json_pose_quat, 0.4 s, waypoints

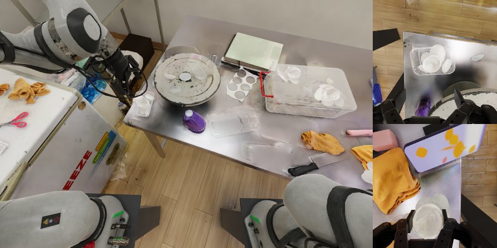R 151 -687 78, 0 1 -100, -94 35 1, 54. L 473 211 158, -5 -27 -96, 98 -18 0, 89. Camera 52 -16 688, 44 3 -90, 3 -100 -2
{"right": {"position": [0.151, -0.687, 0.078], "rotation": [0.002, -0.571, 0.821, 0.005], "gripper": 0.054}, "left": {"position": [0.473, 0.211, 0.158], "rotation": [0.091, 0.761, 0.634, -0.107], "gripper": 0.089}}

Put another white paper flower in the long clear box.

{"right": {"position": [0.195, -0.631, 0.129], "rotation": [0.000, -0.704, 0.710, -0.002], "gripper": 0.013}, "left": {"gripper": 0.090}}
